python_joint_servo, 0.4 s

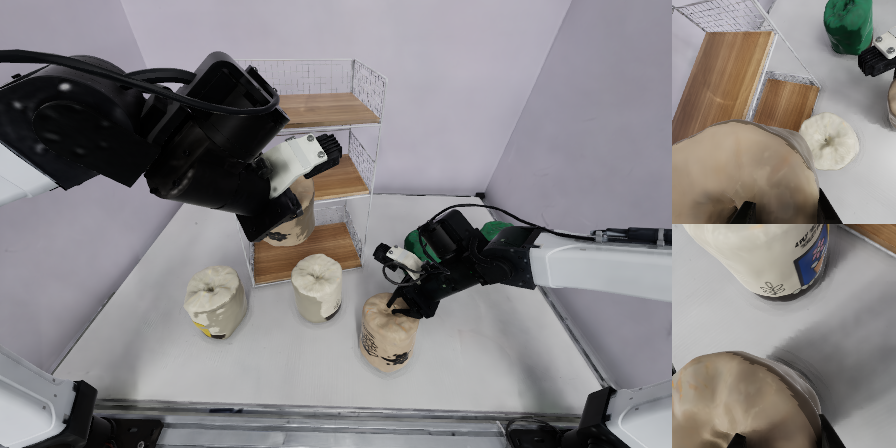R joints 44 84 54 -28 -19 -4, 220 -114 116, 13 57 -81, 82 -52 -23, 35. L joints -67 92 110 -68 -26 7, 228 75 352, 65 -34 -68, -74 -52 -44, 31. Camera -87 6 590, 76 0 -66, 2 -100 2
right.servo_j([0.767, 1.474, 0.938, -0.485, -0.329, -0.074])
right.gripper.move(0.035)
left.servo_j([-1.169, 1.606, 1.919, -1.193, -0.460, 0.130])
left.gripper.move(0.031)

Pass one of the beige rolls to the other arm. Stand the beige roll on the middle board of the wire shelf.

right.servo_j([0.786, 1.494, 0.943, -0.405, -0.309, -0.061])
right.gripper.move(0.031)
left.gripper.move(0.028)
